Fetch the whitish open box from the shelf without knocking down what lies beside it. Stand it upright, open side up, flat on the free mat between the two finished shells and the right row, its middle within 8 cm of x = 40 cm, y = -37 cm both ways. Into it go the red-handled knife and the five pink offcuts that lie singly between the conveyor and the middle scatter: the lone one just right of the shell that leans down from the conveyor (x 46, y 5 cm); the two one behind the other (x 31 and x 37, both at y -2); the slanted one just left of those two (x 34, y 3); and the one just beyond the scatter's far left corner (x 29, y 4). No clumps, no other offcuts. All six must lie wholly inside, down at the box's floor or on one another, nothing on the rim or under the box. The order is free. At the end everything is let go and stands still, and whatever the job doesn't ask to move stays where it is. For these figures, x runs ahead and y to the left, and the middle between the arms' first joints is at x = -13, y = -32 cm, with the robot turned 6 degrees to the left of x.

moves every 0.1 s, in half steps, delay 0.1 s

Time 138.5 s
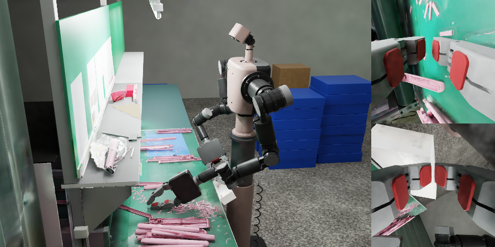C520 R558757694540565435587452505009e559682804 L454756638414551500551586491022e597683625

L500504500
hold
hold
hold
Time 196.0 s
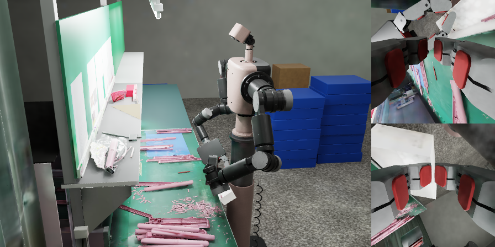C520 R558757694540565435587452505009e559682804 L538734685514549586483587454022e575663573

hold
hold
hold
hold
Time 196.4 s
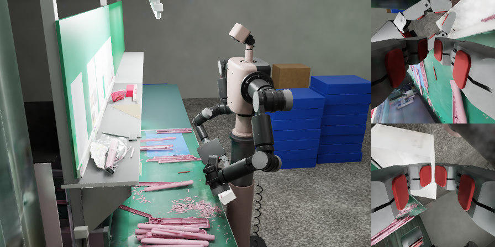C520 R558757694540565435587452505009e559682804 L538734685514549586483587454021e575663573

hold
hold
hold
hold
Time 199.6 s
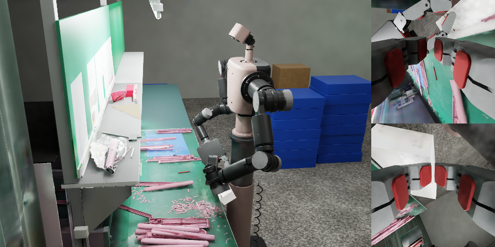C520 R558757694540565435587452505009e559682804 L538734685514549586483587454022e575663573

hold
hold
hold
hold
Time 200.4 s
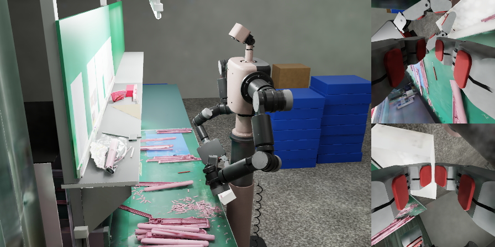C520 R558757694540565435587452505009e559682804 L538734685514549586483587454023e575663573

hold
hold
hold
hold
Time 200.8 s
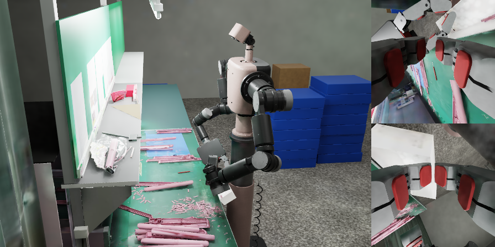C520 R558757694540565435587452505009e559682804 L538734685514549586483587454024e575663573

hold
hold
hold
hold
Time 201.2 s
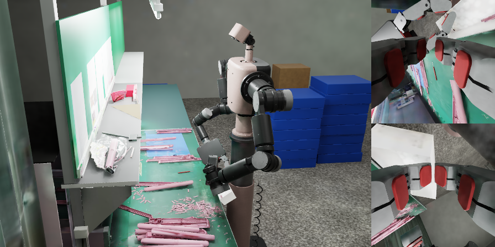C520 R558757694540565435587452505009e559682804 L538734685514549586483587454024e575663573

hold
hold
hold
hold
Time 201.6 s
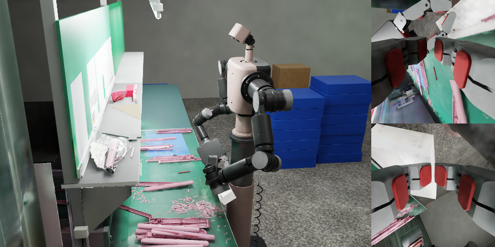C520 R558757694540565435587452505009e559682804 L538734685514549586483587454023e575663573

hold
hold
hold
hold
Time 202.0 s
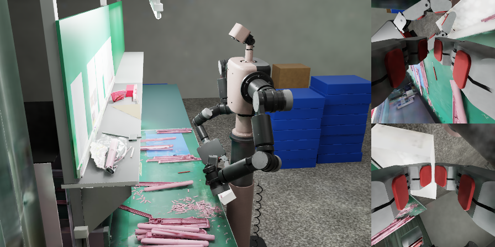C520 R558757694540565435587452505009e559682804 L538734685514549586483587454020e575663573

hold
hold
hold
hold
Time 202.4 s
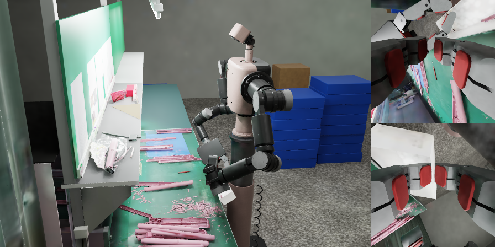C520 R558757694540565435587452505009e559682804 L538734685514549586483587454021e575663573

hold
hold
hold
hold
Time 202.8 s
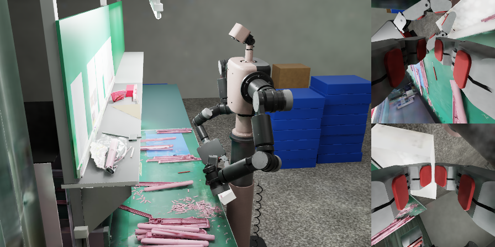C520 R558757694540565435587452505009e559682804 L538734685514549586483587454023e575663573

hold
hold
hold
hold
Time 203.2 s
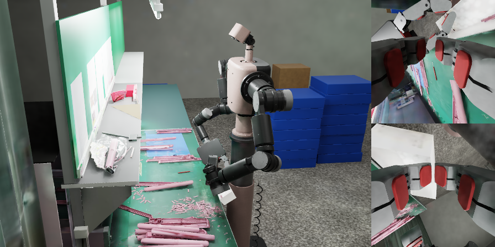C520 R558757694540565435587452505009e559682804 L538734685514549586483587454023e575663573

hold
hold
hold
hold
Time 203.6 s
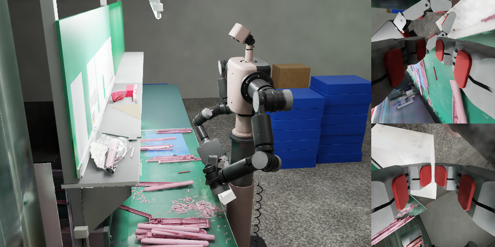C520 R558757694540565435587452505009e559682804 L538734685514549586483587454024e575663573

hold
hold
hold
hold
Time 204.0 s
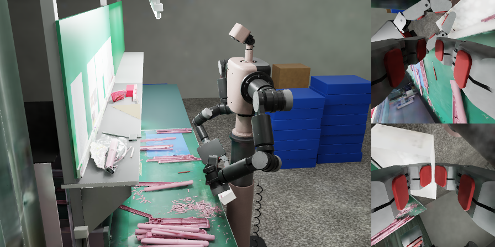C520 R558757694540565435587452505009e559682804 L538734685514549586483587454024e575663573

hold
hold
hold
hold
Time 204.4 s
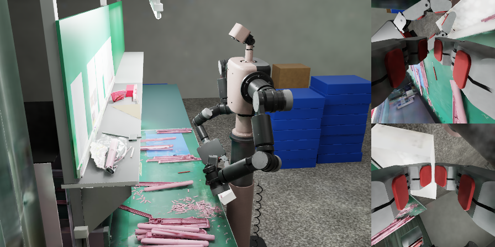C520 R558757694540565435587452505009e559682804 L538734685514549586483587454022e575663573

hold
hold
hold
hold
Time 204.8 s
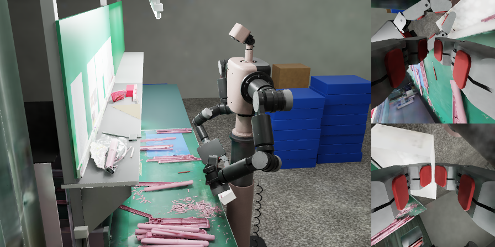C520 R558757694540565435587452505009e559682804 L538734685514549586483587454021e575663573

hold
hold
hold
hold
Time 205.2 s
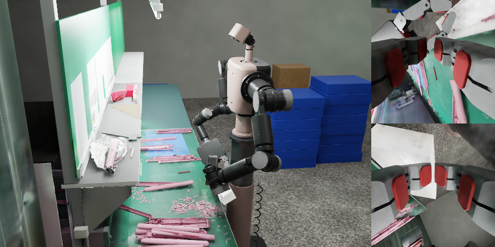C520 R558757694540565435587452505009e559682804 L538734685514549586483587454022e575663573

hold
hold
hold
hold
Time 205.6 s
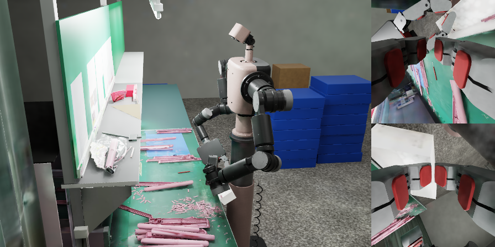C520 R558757694540565435587452505009e559682804 L538734685514549586483587454021e575663573

hold
hold
hold
L476508498498496500500e493504507
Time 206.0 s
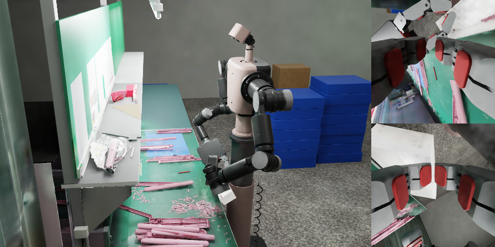C520 R558757694540565435587452505009e559682804 L538734685514549586483587454023e575663574

L419522490498484504500e486514523
L359532486497472506500e478526540
L335534486498466504500e469530555
L346524491502464500500e468528559
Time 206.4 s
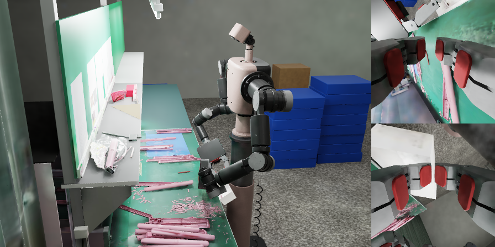C520 R558757694540565435587452505009e559682804 L517740682500551586489586450024e571666579

L382514499506470497500e473522552
L433506504504482496500e479512534
L474502503502494498500e491504513
L496500502
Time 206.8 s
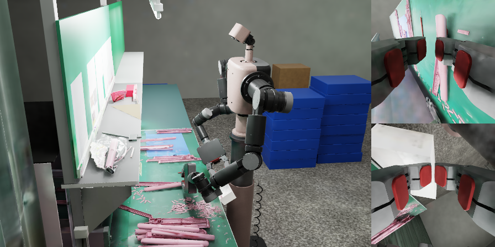C520 R558757694540565435587452505009e559682804 L497743682486549586499587450023e567670588

hold
hold
hold
hold
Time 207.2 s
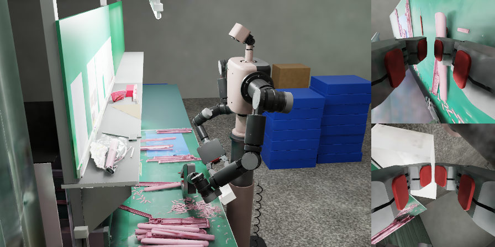C520 R558757694540565435587452505009e559682804 L496744682486549586500587451021e566670588

hold
hold
hold
hold
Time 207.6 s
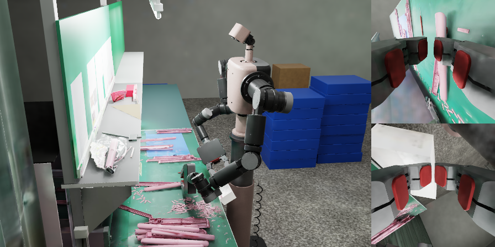C520 R558757694540565435587452505009e559682804 L496744682486549586500587451020e566670588

hold
hold
hold
hold
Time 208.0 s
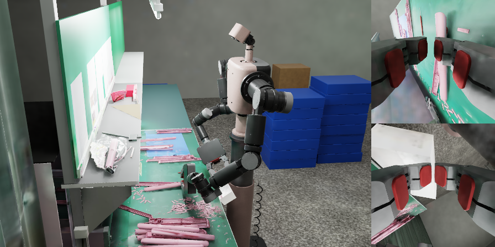C520 R558757694540565435587452505009e559682804 L496744682486549586500587451021e566670588

hold
hold
hold
hold
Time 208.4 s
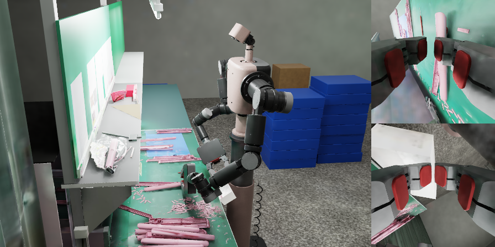C520 R558757694540565435587452505009e559682804 L496744682486549586500587451021e566670588

hold
hold
hold
hold
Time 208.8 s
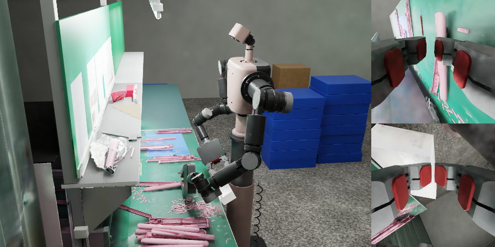C520 R558757694540565435587452505009e559682804 L496744682486549586500587451021e566670588

hold
hold
hold
hold
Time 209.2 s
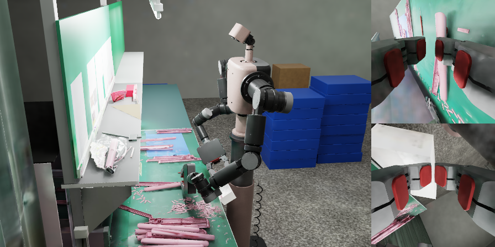C520 R558757694540565435587452505009e559682804 L496744682486549586500587451023e566670588

hold
hold
hold
hold
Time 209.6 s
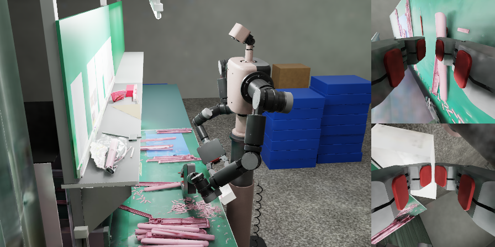C520 R558757694540565435587452505009e559682804 L496744682486549586500587451024e566670588

hold
hold
hold
hold
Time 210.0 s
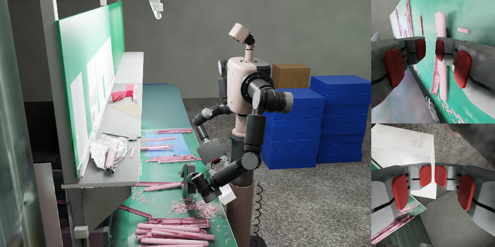C520 R558757694540565435587452505009e559682804 L496744682486549586500587451024e566670588

hold
hold
hold
hold
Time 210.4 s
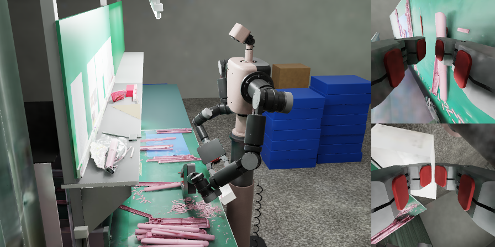C520 R558757694540565435587452505009e559682804 L496744682486549586500587451024e566670588

hold
hold
hold
hold
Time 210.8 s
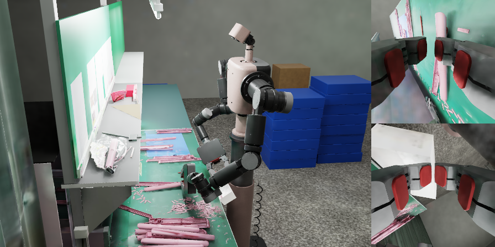C520 R558757694540565435587452505009e559682804 L496744682486549586500587451023e566670588

hold
hold
hold
hold
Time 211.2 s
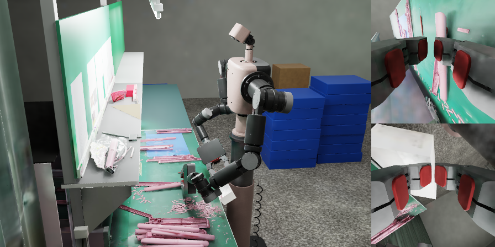C520 R558757694540565435587452505009e559682804 L496744682486549586500587451022e566670588

hold
hold
hold
hold
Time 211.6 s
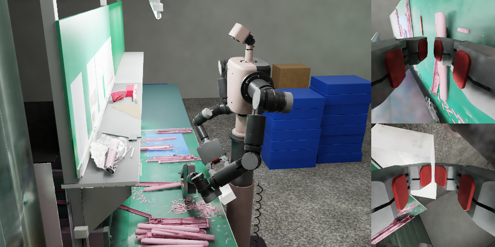C520 R558757694540565435587452505009e559682804 L496744682486549586500587451022e566670588

hold
hold
hold
hold
